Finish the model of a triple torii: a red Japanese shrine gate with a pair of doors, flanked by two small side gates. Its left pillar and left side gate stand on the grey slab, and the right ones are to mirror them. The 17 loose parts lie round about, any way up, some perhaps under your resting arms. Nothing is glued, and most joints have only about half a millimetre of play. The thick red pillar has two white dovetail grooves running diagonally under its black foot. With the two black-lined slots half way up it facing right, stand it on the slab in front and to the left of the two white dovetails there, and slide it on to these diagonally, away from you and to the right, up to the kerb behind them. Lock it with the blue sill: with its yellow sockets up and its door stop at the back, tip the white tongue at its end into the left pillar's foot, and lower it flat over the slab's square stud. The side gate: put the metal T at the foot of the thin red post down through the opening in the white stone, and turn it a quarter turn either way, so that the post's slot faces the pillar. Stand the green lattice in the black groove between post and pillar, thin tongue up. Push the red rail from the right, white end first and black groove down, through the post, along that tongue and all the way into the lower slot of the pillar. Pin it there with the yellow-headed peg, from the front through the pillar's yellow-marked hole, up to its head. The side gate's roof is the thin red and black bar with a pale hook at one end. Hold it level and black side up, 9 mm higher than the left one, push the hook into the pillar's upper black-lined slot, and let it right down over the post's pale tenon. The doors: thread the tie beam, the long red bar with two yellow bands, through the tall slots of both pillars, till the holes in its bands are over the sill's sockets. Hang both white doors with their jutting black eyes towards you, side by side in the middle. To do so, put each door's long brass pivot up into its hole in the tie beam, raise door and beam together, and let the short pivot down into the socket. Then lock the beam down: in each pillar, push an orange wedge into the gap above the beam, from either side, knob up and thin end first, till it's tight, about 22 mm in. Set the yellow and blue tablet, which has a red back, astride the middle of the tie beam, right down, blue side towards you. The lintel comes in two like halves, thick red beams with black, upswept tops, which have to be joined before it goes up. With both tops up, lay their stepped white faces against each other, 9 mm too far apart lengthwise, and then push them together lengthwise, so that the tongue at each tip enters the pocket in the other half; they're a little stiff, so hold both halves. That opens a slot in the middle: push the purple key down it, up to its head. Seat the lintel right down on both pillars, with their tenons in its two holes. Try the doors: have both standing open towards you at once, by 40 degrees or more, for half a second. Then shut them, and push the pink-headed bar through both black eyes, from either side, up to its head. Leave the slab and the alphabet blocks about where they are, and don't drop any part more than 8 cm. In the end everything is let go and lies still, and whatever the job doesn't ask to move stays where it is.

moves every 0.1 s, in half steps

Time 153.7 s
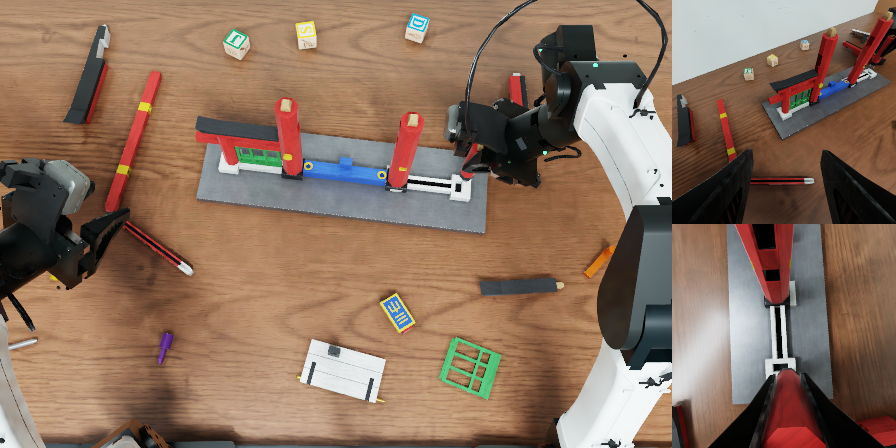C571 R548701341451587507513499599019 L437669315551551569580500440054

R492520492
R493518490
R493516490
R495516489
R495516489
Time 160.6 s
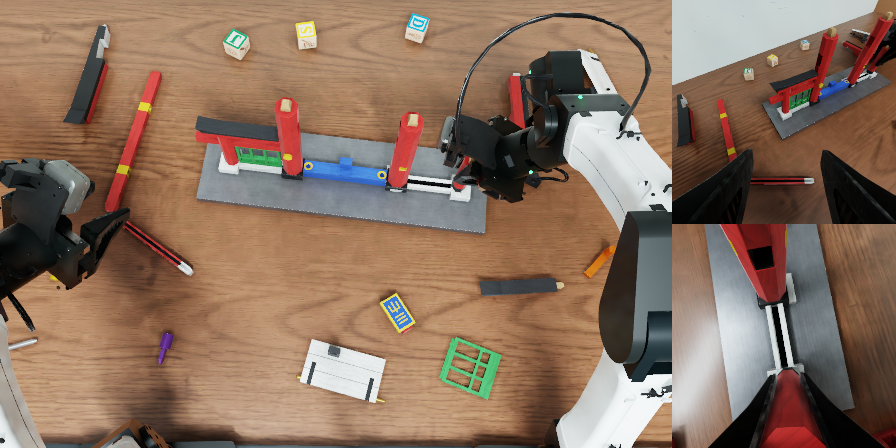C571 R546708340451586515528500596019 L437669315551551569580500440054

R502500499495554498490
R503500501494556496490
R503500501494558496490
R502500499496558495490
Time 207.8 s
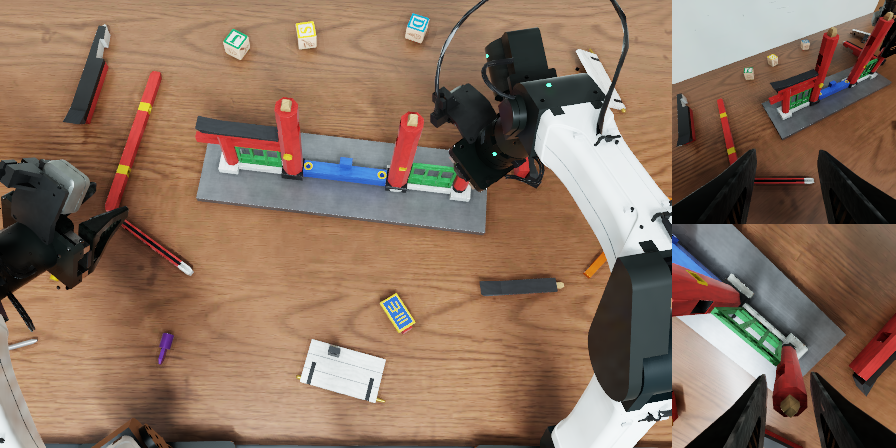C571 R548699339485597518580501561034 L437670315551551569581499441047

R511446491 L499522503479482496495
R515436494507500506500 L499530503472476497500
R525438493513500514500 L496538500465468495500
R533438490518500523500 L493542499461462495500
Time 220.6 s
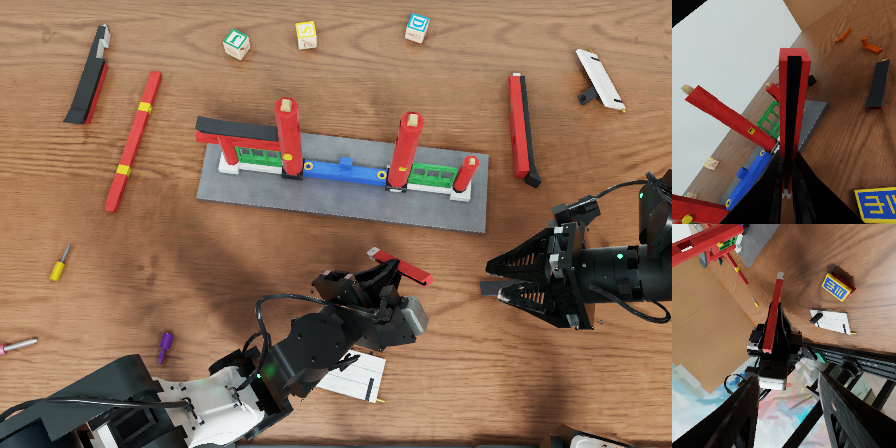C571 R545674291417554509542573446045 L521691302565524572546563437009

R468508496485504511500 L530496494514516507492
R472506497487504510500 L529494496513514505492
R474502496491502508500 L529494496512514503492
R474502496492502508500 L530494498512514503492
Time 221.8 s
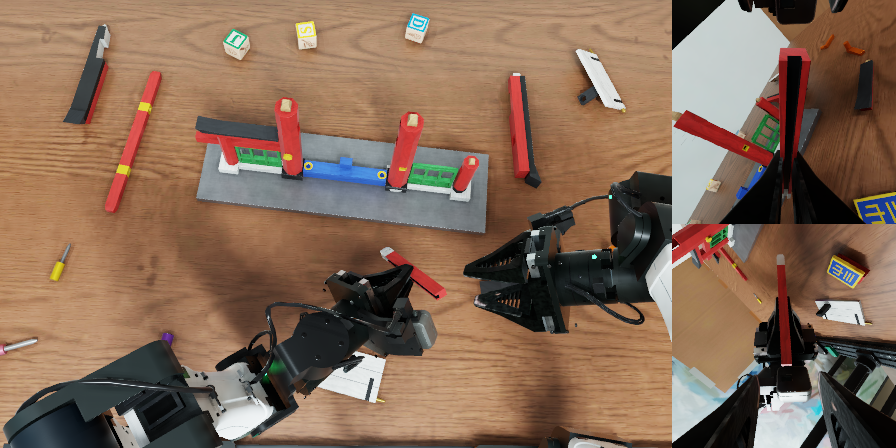C571 R539676291414551506537570438045 L526691300571521567537570439009

R495498498 L512490503
L505496502
hold
hold
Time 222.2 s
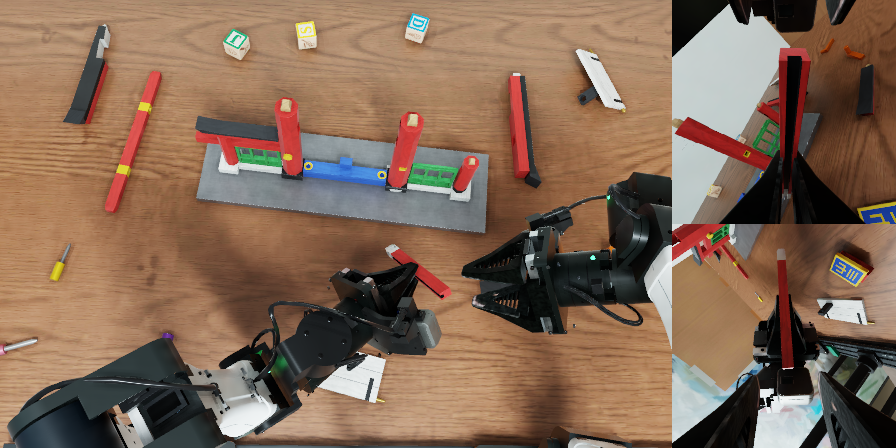C571 R539676290414550506536570439045 L527691301572520566536571439009

hold
R492506501
R481512502501502502500
R471514499
R471514497493504503500
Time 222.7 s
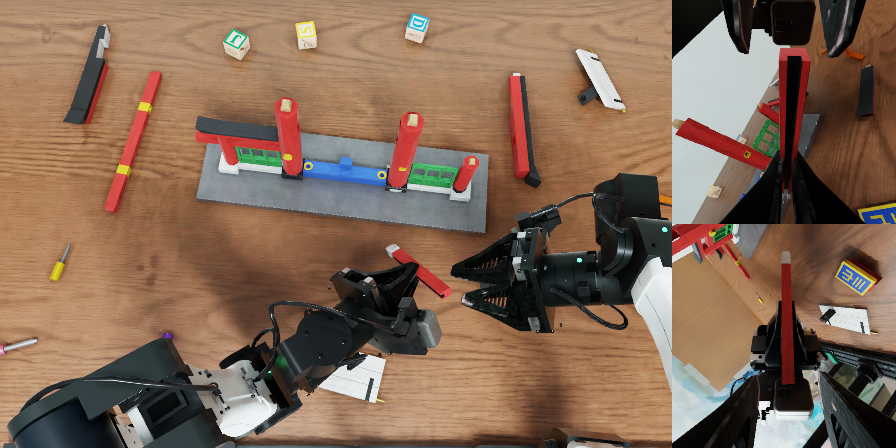C571 R536678291414550508537574443045 L527690301572520566536571439009

R479510496490506502500
R483510496487506501500
R484508498489504500500
R484510498492504501500
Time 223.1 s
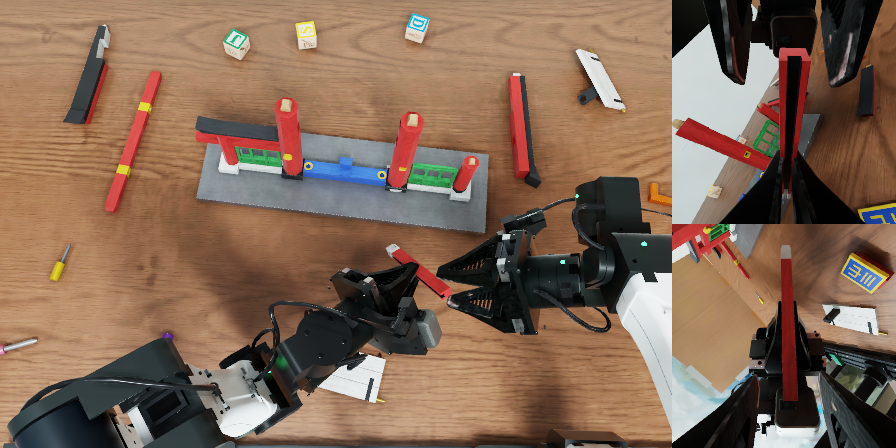C571 R532680291413549508536573442045 L527691301572520566536571439009

R487510499494504501500
R487508499494504501500
R487508499493502499500
R490508498493502499500
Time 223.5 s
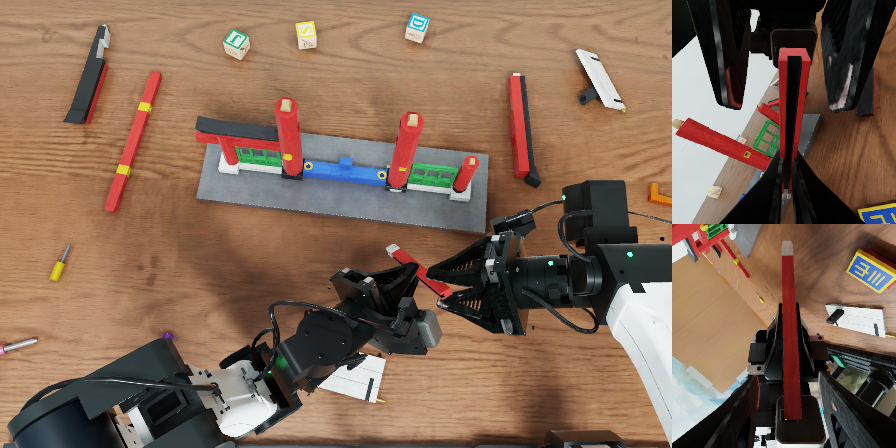C571 R529681291413549508535573441045 L527691301572520566536571439009

R497508499493502499500
R500506500
R503504501
R503504501
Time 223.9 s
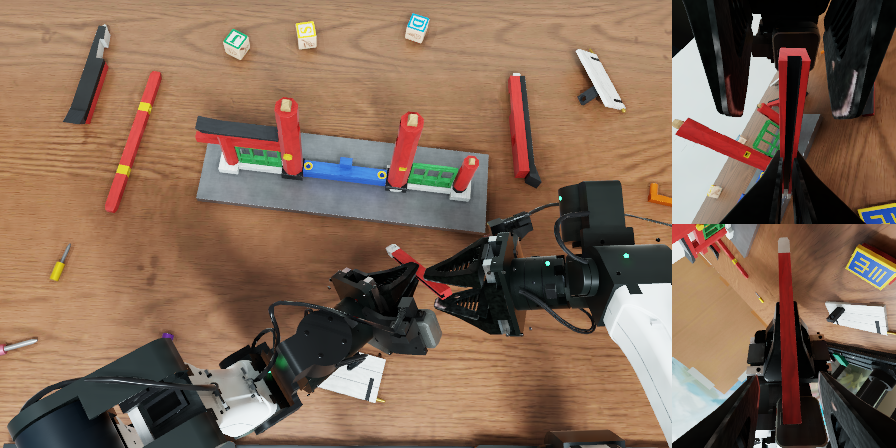C571 R529681291413549507535572440045 L527691301572520566536571439009

R503504501
R503504501
R503504501
R503504501
R503504501
R503504501
hold
R501502502499502498463
R501502502500500500463
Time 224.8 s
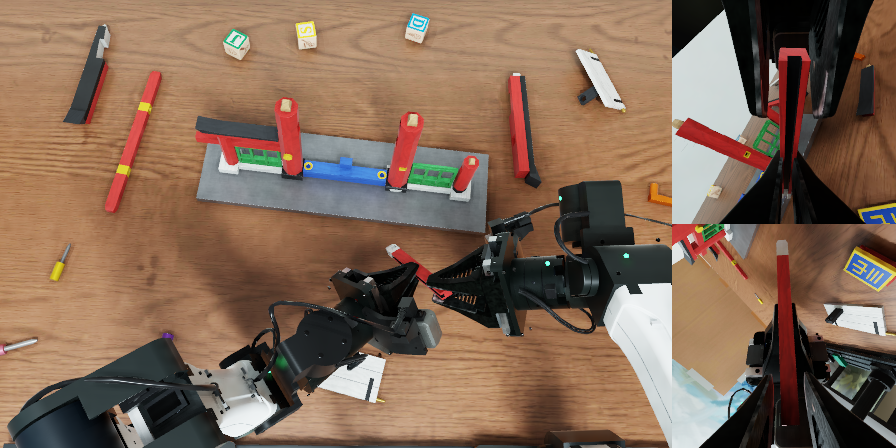C571 R529682291413549507535571439017 L527691301572520566536571439009

R500502500500500500484
hold
hold
hold
R500500500500500500490
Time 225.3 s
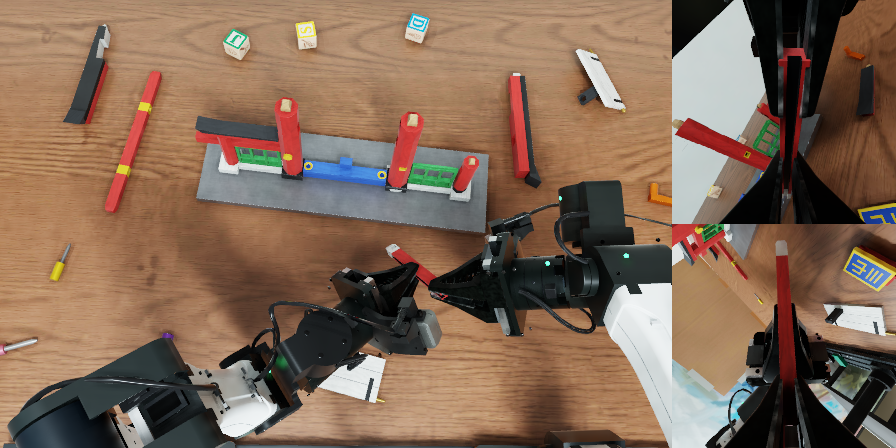C571 R529682291413549507535571439010 L527691301572520566536571439009

R500500500500500500490
R500500500500500500491
R500500500500500500491
R500500500500500500491
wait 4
L500500500499500498536
L500502500499500498536
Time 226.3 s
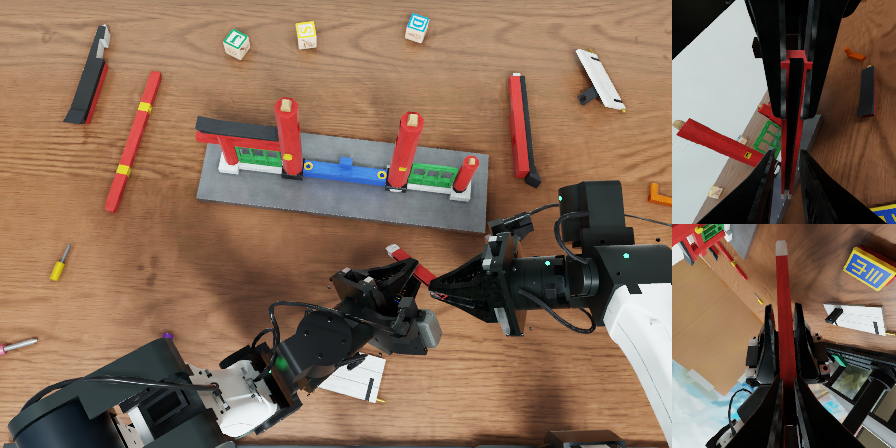C571 R529682291413549507535571439009 L527690301572519566537571440033

L500502500498500501522
L499504498
hold
hold
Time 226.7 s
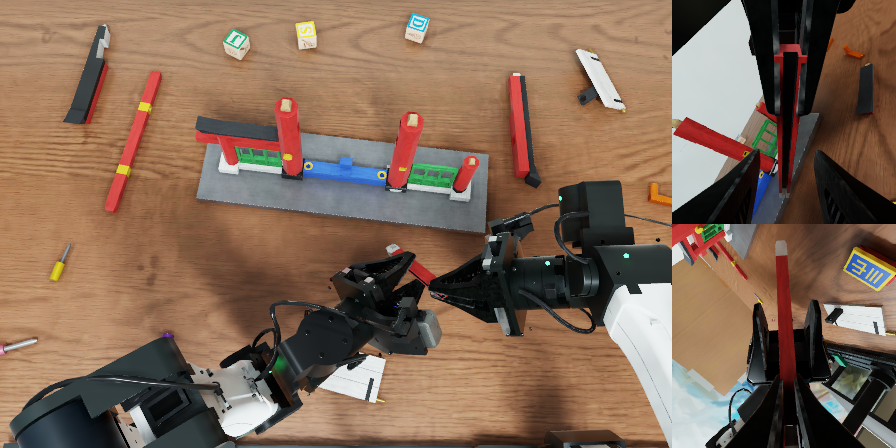C571 R529682291413549507535571439009 L527691301572520566536571439044

L489494489
L481490480
L480490483
L473498479
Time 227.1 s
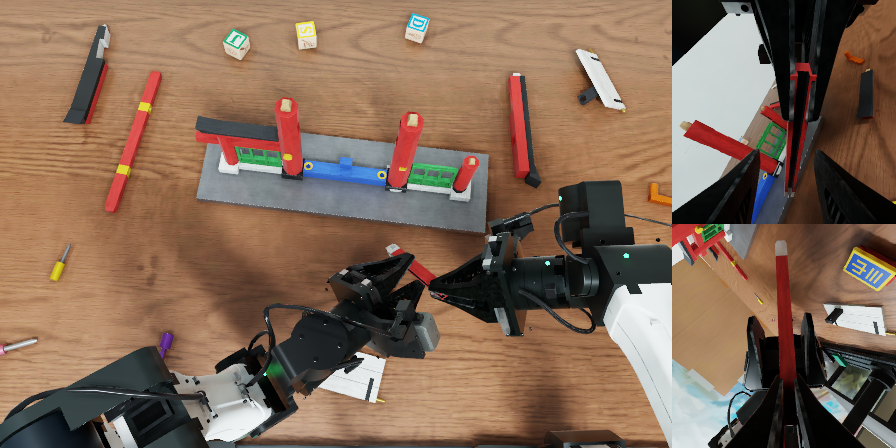C571 R529682291413549507535571439009 L526688299573518566537571440044

L471508478
L470508476
L473504479
L474504481
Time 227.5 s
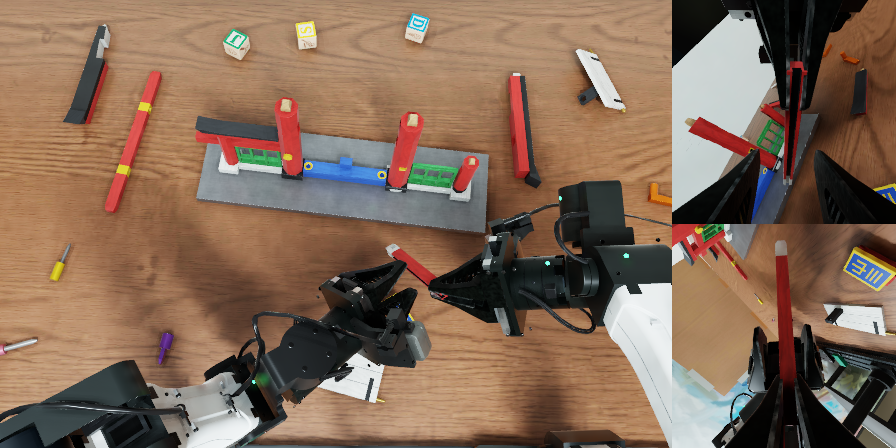C571 R529682291413549507535571439010 L524688297573519565536571439044

L472506481
L472508481
L477510486
L480510489
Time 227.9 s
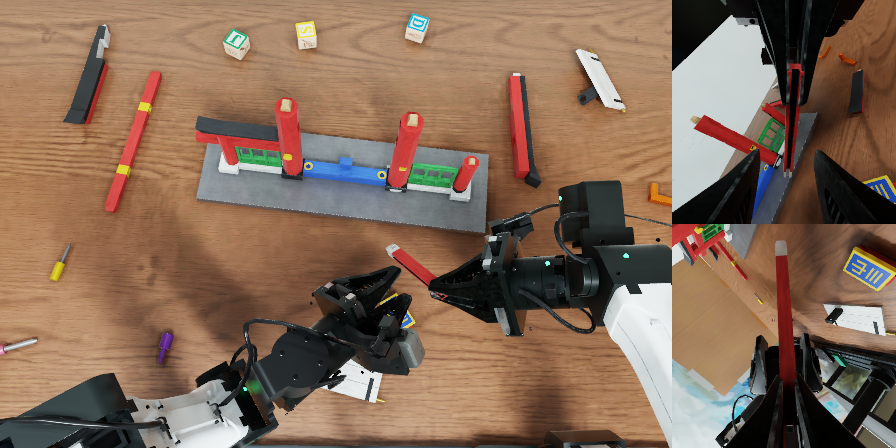C571 R529682291413549507535571439010 L522687295574518565536571439044

L483512492
L484512494
L484514494
L484512494
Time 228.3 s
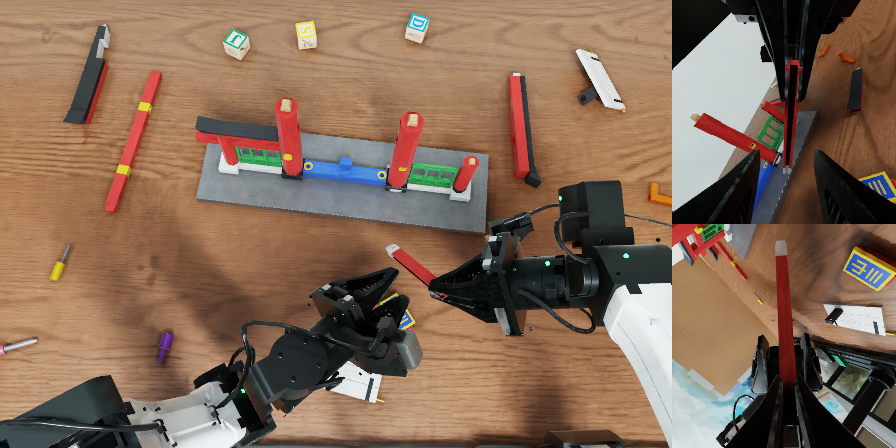C571 R529682291413549507535571439010 L521688294573519565536571439044

L488508497
L493504499
L497502499
hold
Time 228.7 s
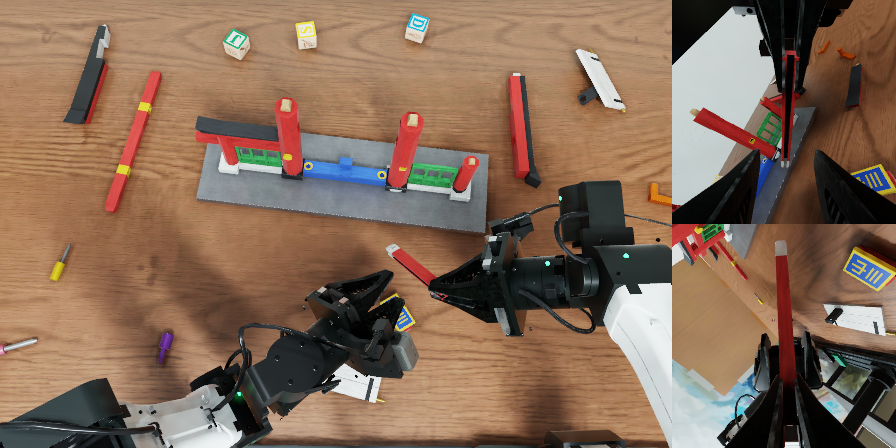C571 R529682291413549507535571439010 L520688294572520566536571439044

hold
hold
R513488494508494499491 L471494508492496497500
R525474487514490496491 L444488515486490493500
R521470498518490497491 L452480514489492489500
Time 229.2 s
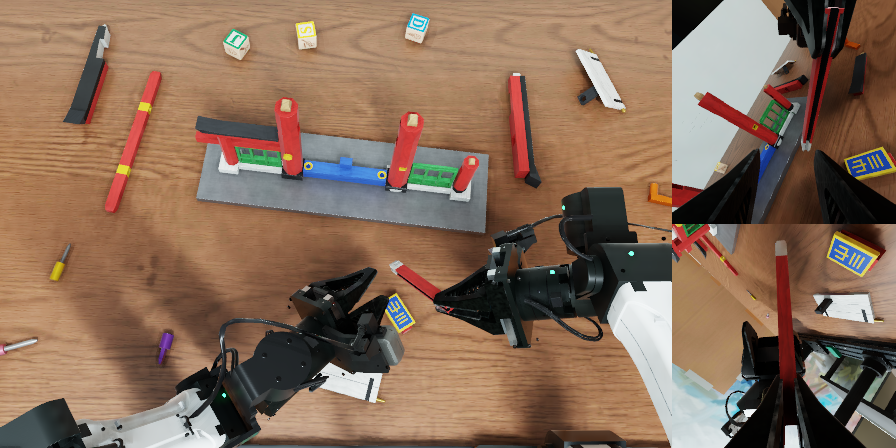C571 R531682287414550503537568437010 L514688295569523569539568438044

R522462517536484498491 L454476513487494486500
R527466517538482497491 L443486514480496489500
R533468516543478495491 L429478517478494485500
R525472518540482496491 L460474508487500484500
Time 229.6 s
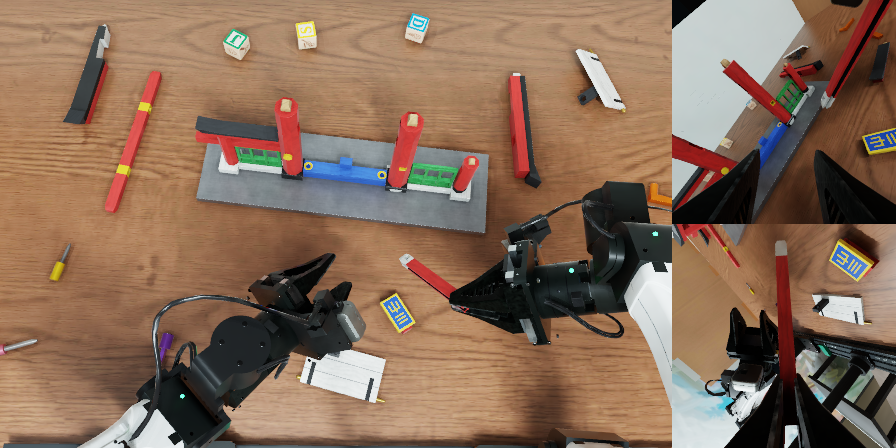C571 R535679287414551502542574447010 L502685299564526572548560436044

R527476521541480495491 L463478505487502484500
R528480521539480494491 L451490508480500489500
R534480523543478493491 L435476515478496485500
R526482519536482493491 L466468508489502485500
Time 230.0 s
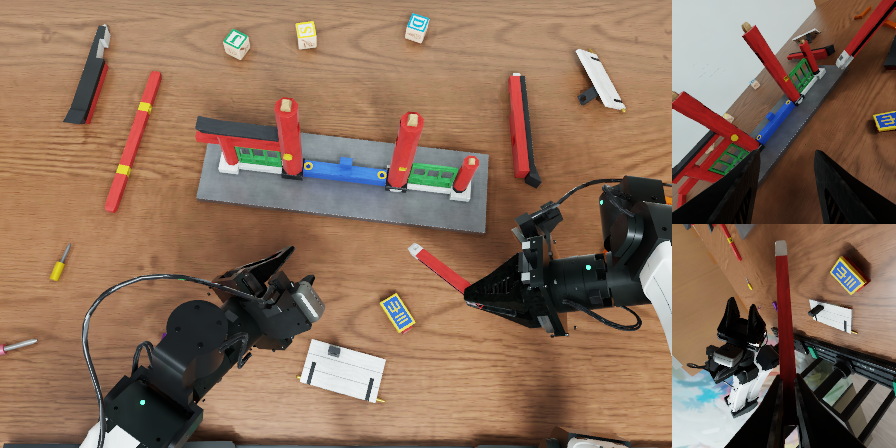C571 R539677288415552501548579461010 L490686301559533574555551433044

R527486521536482493491 L471456508491504484500
R529486522536480493491 L460452513488502483500
R534486524539478494491 L441444521488498481500
R527488521533482495491 L471442513496506485500
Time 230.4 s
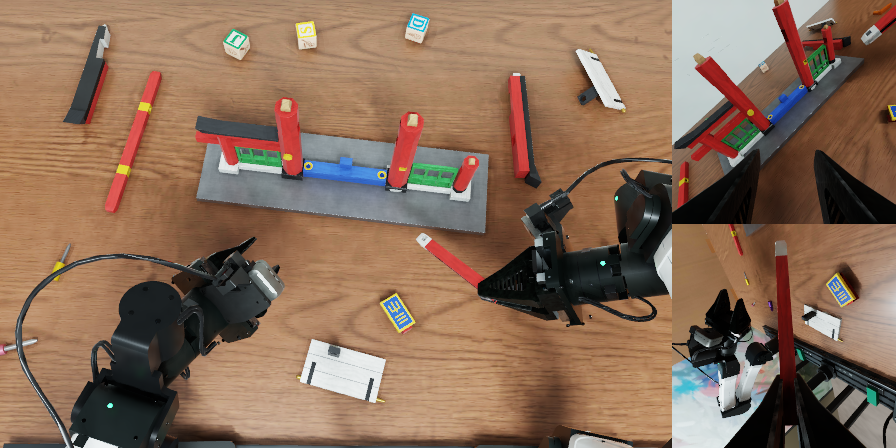C571 R543677289415553499552582475010 L479684304555537575563540434044

R528490521534482494491 L474444511496508485500
R531488522534480494491 L460450513492506486500
R537488525538478492491 L441450519487500486500
R527490521532484493491 L469454513495508489500
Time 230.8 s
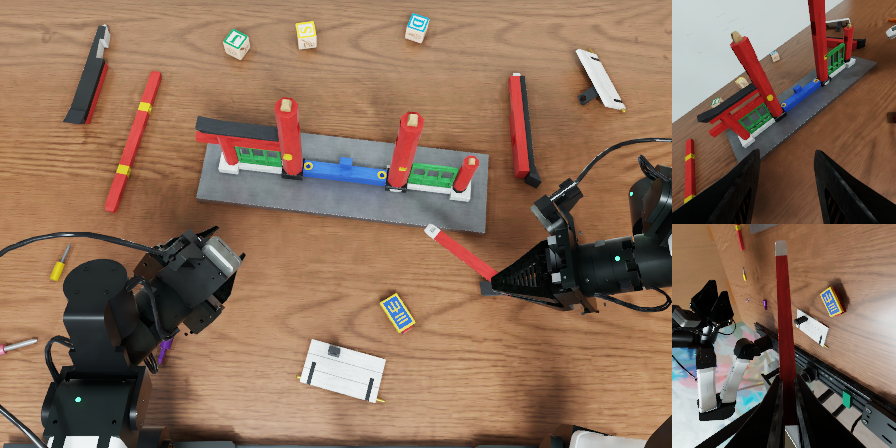C571 R547677291416555499555583491010 L468681306552541575570529435044

R527492521532482493491 L471452513498510490500
R529492522532482493491 L456454514495508489500
R536492528534480492491 L436450523493502490500
R528492521528484495491 L462454518501508493500
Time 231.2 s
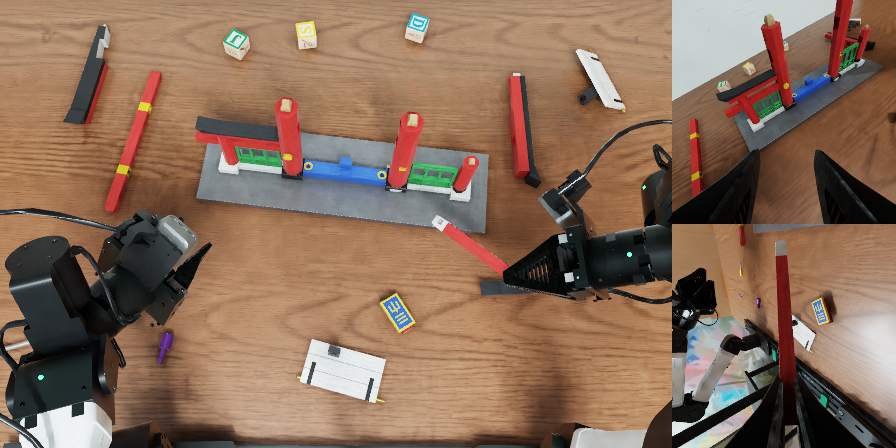C571 R551678294418557498557582506010 L459679308551546573575517436044

R529492522528482495491 L463450520504508494500
R532494523530482494491 L450454519499504492500
R536496528534480492491 L429444528497500493500
R527494521527484493491 L454454524503504497500
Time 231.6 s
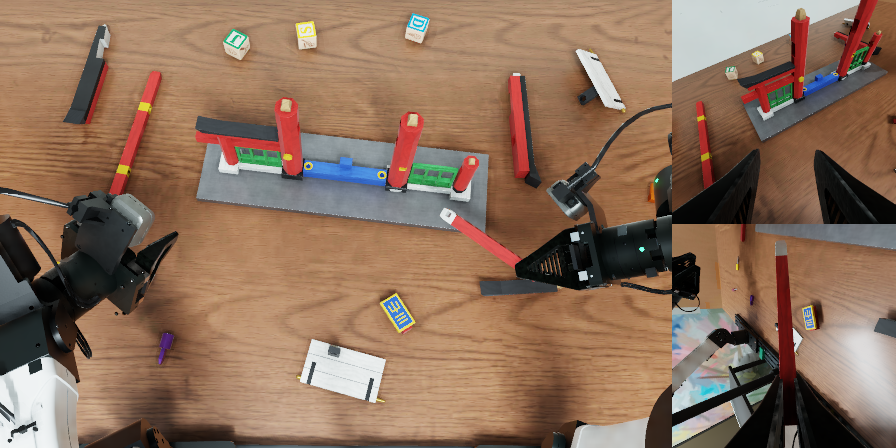C571 R555678296419559498557579520010 L449676310550551570579505439044

R527494523527482493491 L452454525506504498500
R533494525530482494491 L443452524502502495500
R539498529532480493491 L422452531497498493500
R529496522525484493491 L445458528
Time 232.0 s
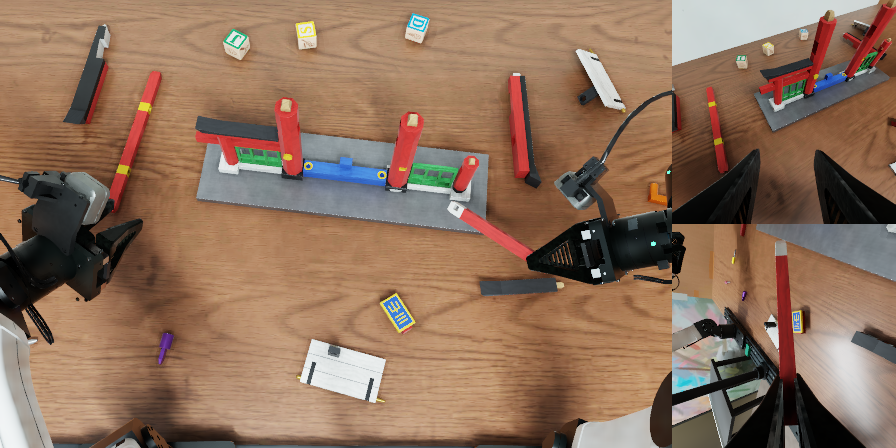C571 R559680299421561498557575535010 L439673313550555567582496443044

R533498527530480494491 L473466523513506501500
R541500535537476491491 L493472514514508503500
R552506545544470490491 L496474511513506499500
R553508547547468488491 L494474511513506499500
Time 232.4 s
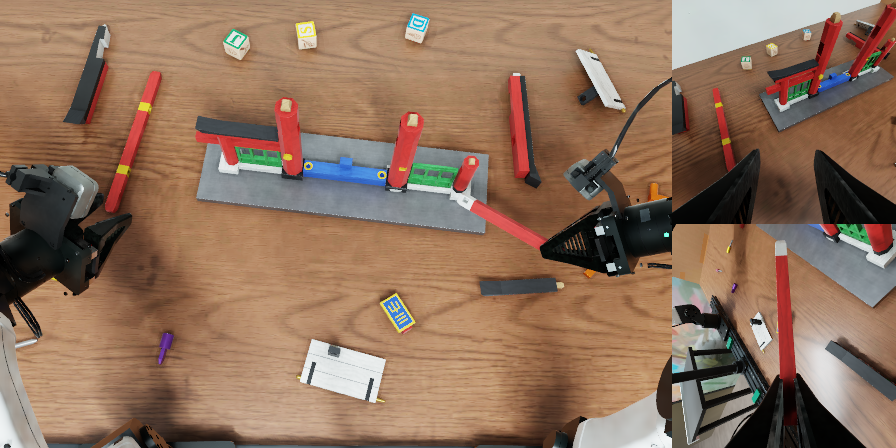C571 R564681304423564498554566552010 L437672314549554568582498442044

R554512551550466490491 L494476511511506500500
R554514551552464489491 L498480510508504499500
R556516554552464489491 L500490504506502498500
R556518554551464487491 L499496503
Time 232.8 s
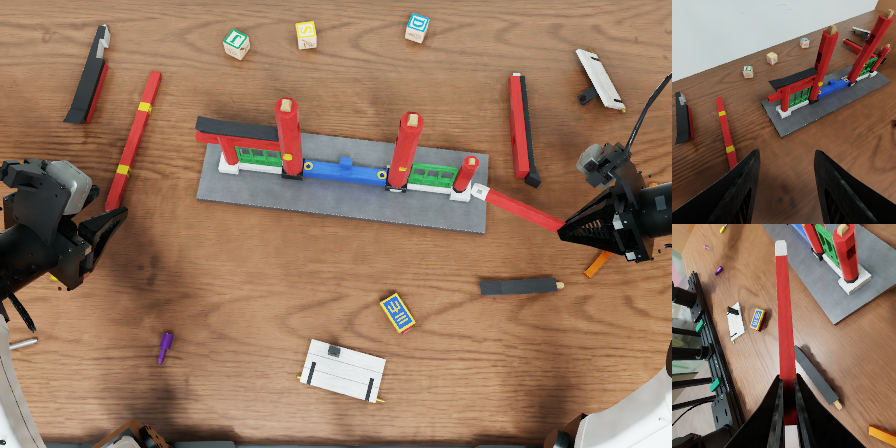C571 R572685311425567500545550574010 L437670315551551569580499441044

R556520559551464487491
R554520560549466488491
R554522564549466488491
R554524564549466488491
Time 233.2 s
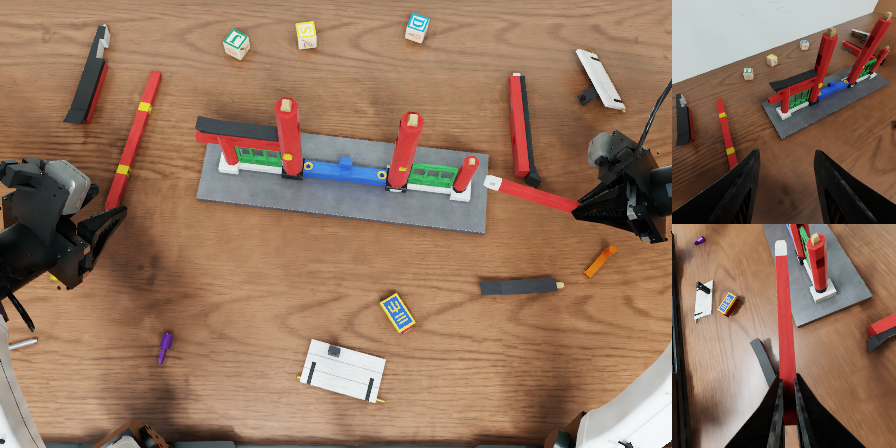C571 R579690320429570503532529590010 L437669315551551569580500440044

R549526564545468489491
R546526561540472492491
R532516545530480494491
R522514541524484494491
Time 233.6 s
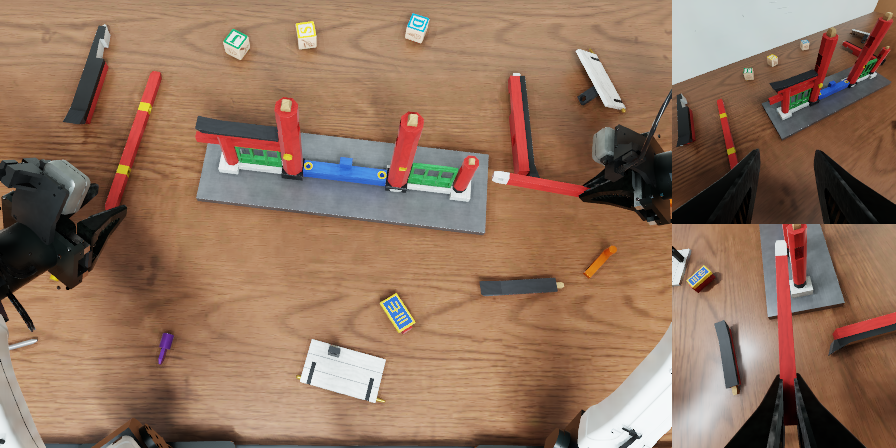C571 R584695327430571505520512597010 L437669315551551569580500440044

R515512541521488493491
R512514543519490494491
R503514533514492496491
R495512528510494498491
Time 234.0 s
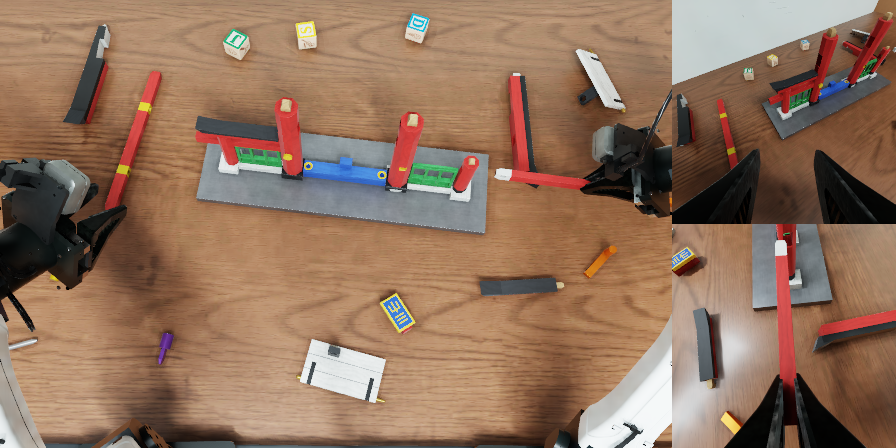C571 R586699332431572508516504599010 L437669315551551569580500440044

R489508524508496499491
R488506523506496499491
R486506517
R483508516
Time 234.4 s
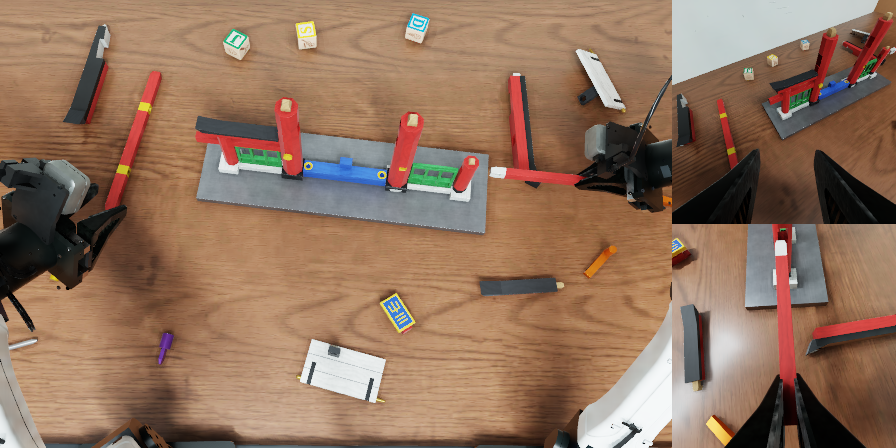C571 R585700334433573509513500599010 L437669315551551569580500440044

R481510512
R482508508
R485506504497502503491
R488502503497504503491
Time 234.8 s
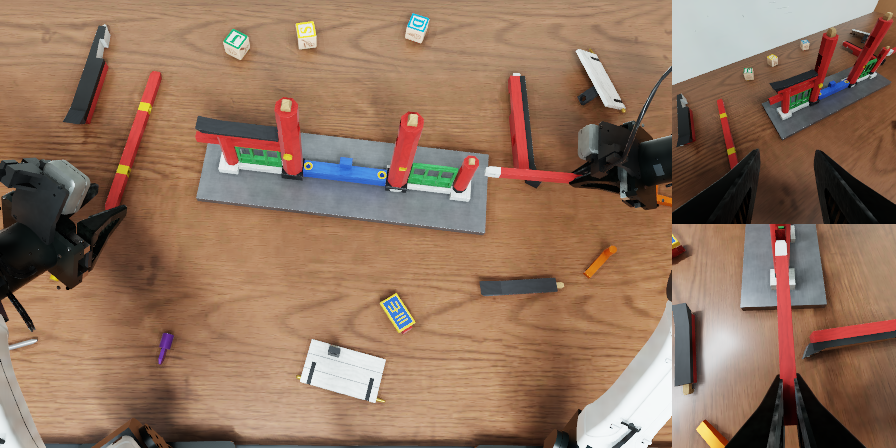C571 R584701335433574509512499599010 L437669315551551569580500440044

R490502502497504503491
R490500502497504503491
R491496504
R493496503
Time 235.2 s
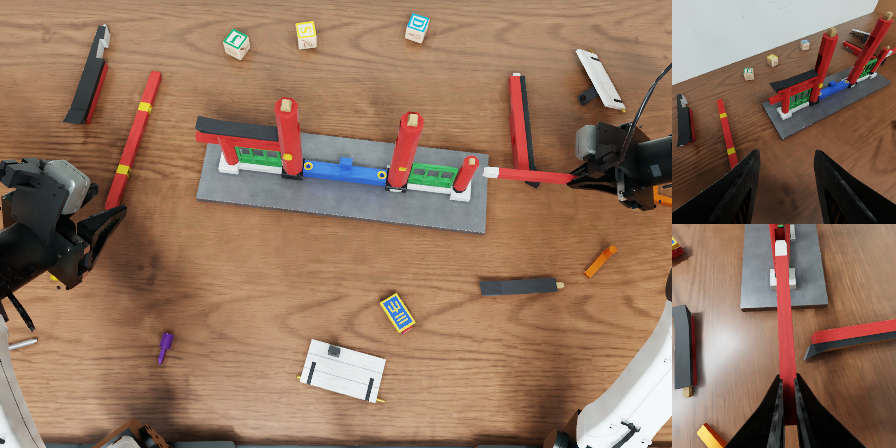C571 R583702335433574509513500599010 L437669315551551569580500440044

R494496502
R497496503
hold
hold
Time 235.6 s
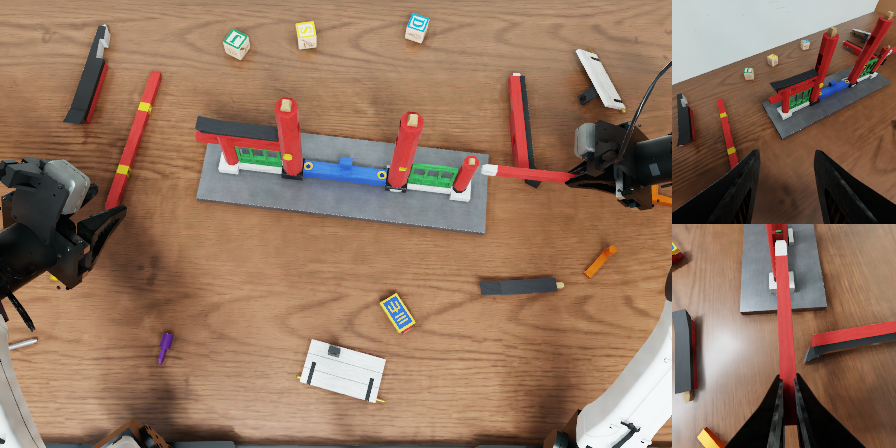C571 R582701335432573509514501599010 L437669315551551569580500441044

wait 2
R497500499
R492500497498498501491
R489500496
R488500498
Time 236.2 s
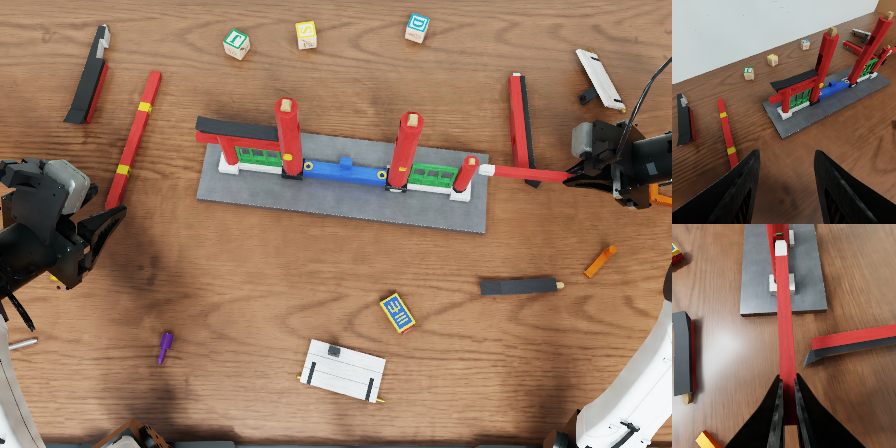C571 R581701335432573508513500599010 L437669315551551569580500441044

R492500497
R496500495
R498500496
hold
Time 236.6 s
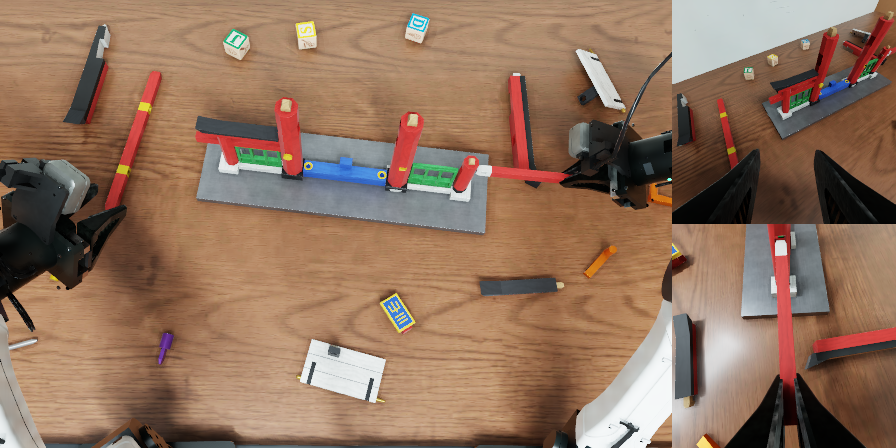C571 R581702335432573508513501599010 L437669315551551569580500441044

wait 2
R496498500
R492498501
R488496503
R488494503
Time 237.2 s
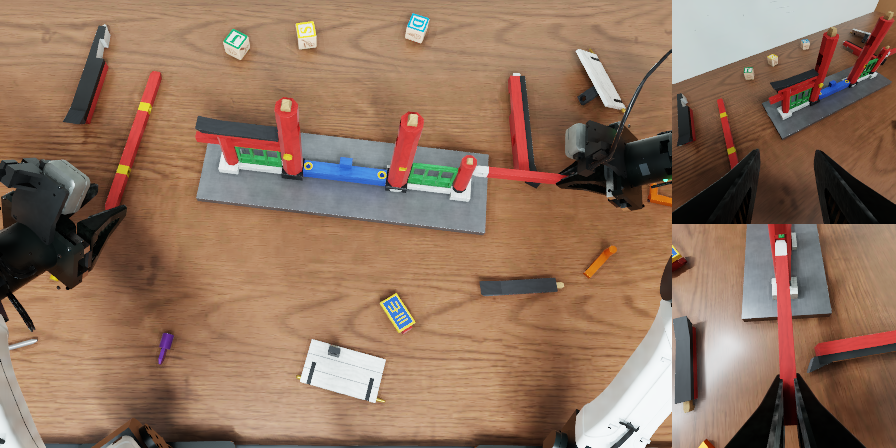C571 R580702335431572507513502599010 L437669315551551569580500441044

R490492502
R487492499
R487492499
R487492501
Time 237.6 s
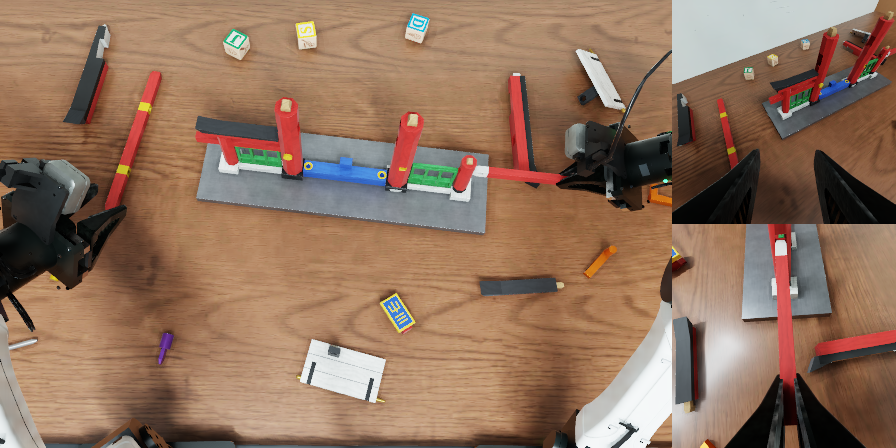C571 R579702335431572508514502599009 L437669315551551569580500441044

R487492501
R487492501
R487492501
R490494502
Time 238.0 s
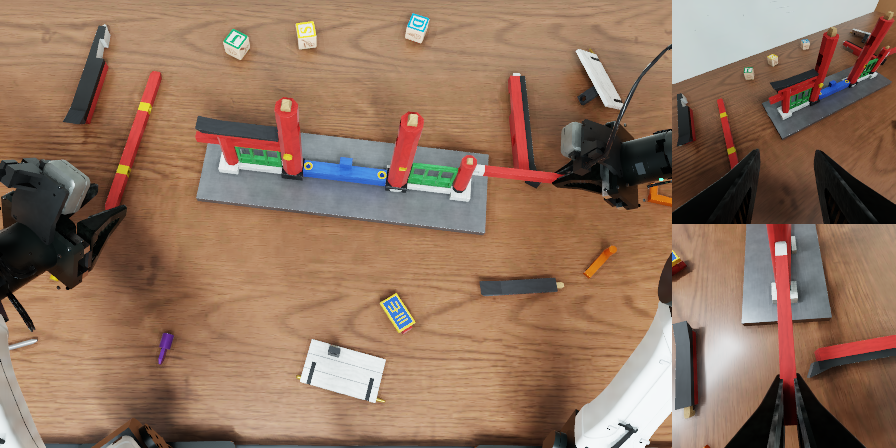C571 R577702335431572507513502599010 L437669315551551569580500441044

R498496501
R515496500
R517496499
R513496499
R511496500
R511496500
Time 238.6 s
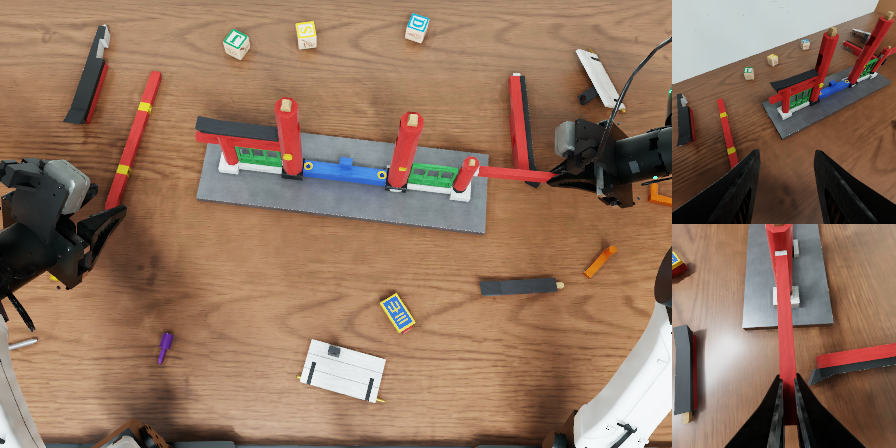C571 R576702335431572507512502599010 L437669315551551569580500441044

R508498499
R504498500
R504498500
R504498500
R498496501503502497509
R494496502
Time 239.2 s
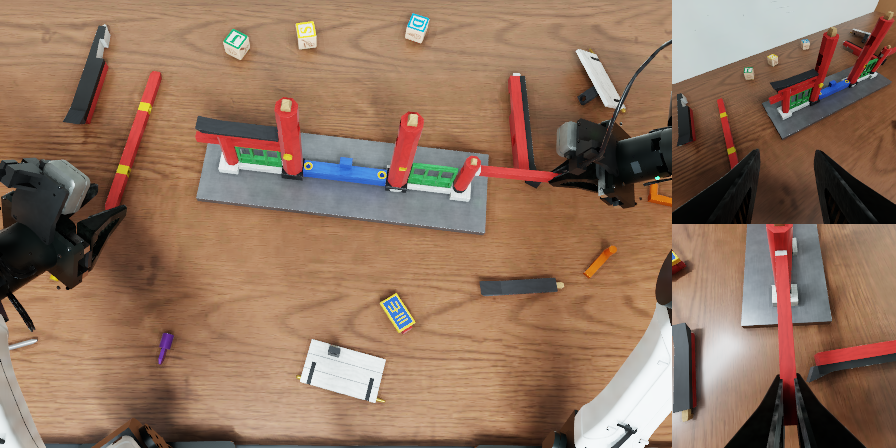C571 R577701335432573508512501599010 L437669315551551569580500441044

R488498503
R480502504
R474502505
R472502505
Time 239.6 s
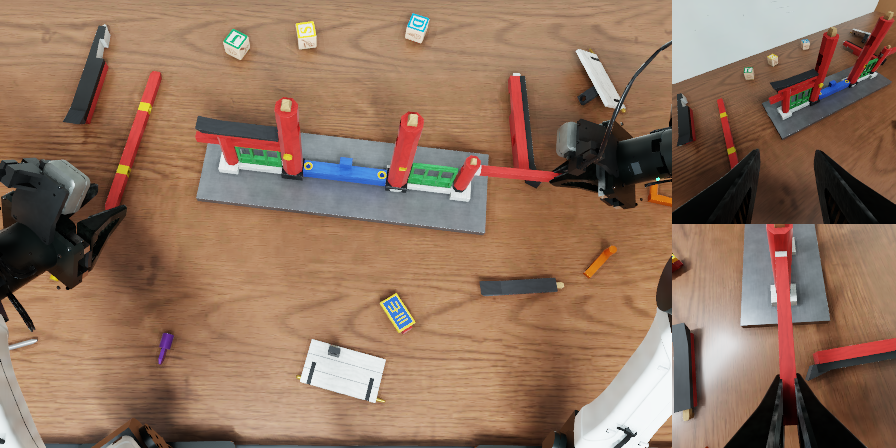C571 R577701336433574510514499599010 L437669315551551569580500441044

R467504505
R462506503495500504500
R466506502495500504500
R466508502495500504500
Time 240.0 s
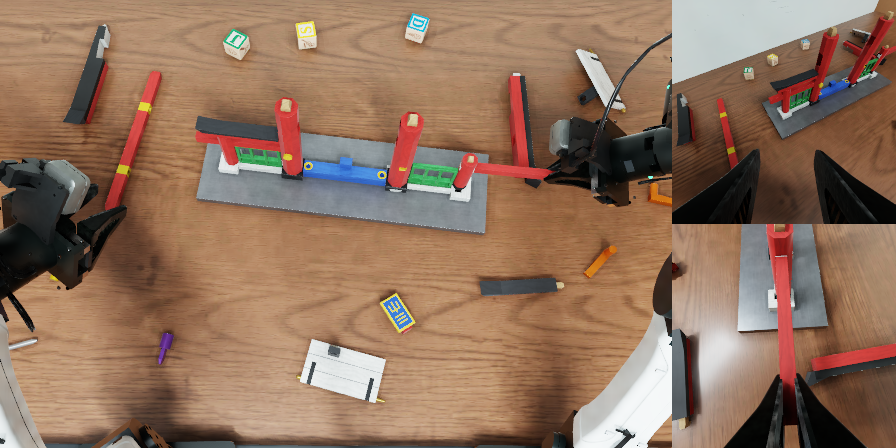C571 R575701336434574511514499599010 L437669315551551569580500441044

R466508502495498504500
R468508501493498505500
R468508501493498505500
R470508500495498504500
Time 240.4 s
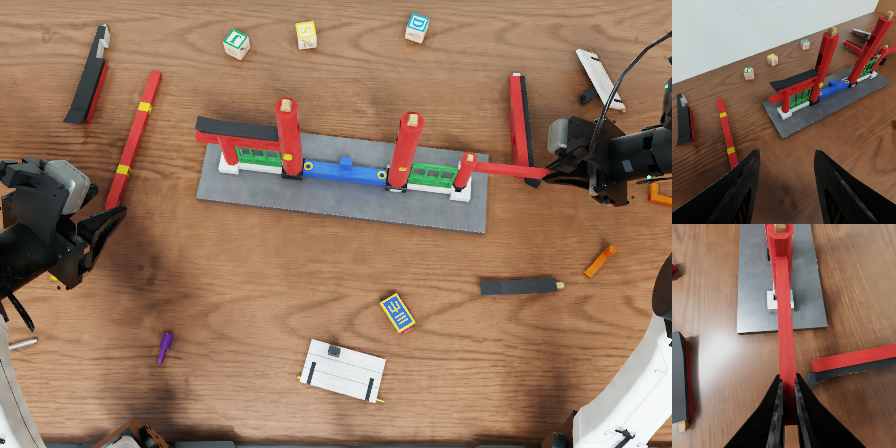C571 R574701336434574511515499599010 L437669315551551569580500441044

R470508500495496504500
R470508500495496504500
R470508502495496504500
R474506500495496504500
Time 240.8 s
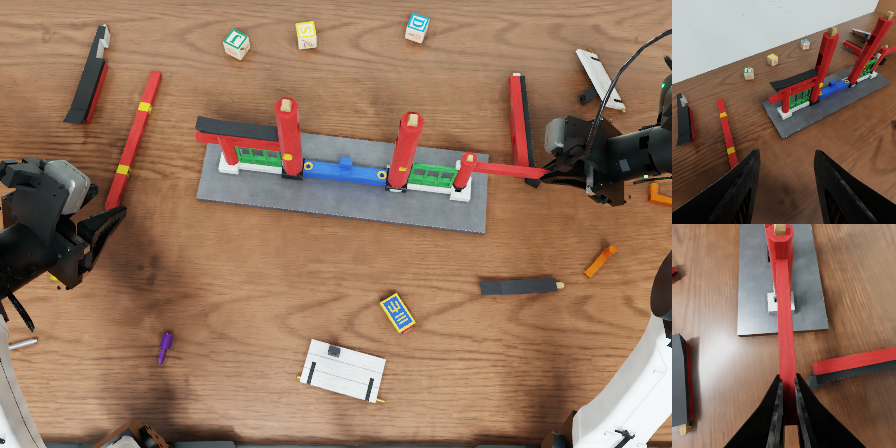C571 R573701337434574510515500599010 L437670315551551569580500441044

R478506499498496505500
R487506499
R495506498
R497504499
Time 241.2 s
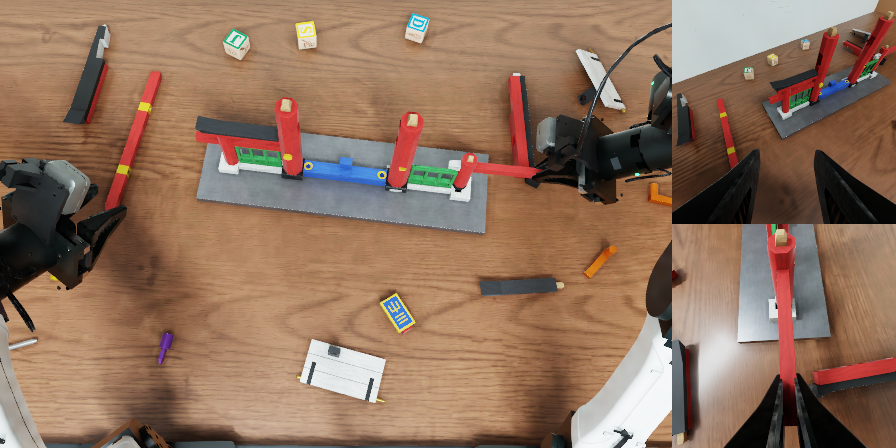C571 R571701337433574509514500599010 L437670315551551569580500441044

R497504499
R499504498
R499504498
R500504500
R500504500
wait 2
